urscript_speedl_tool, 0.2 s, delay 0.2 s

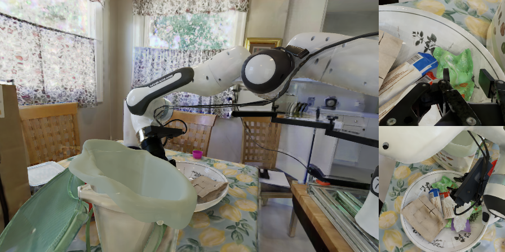R -49 326 580, 44 60 -67, -75 -17 -64, 45. Camera 408, 2 21 98, 100 -8 0

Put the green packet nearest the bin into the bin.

speedl(in_tool([-0.002, 0.000, 0.038, -0.02, -0.33, -0.04]), a=5)
rq_move(124)
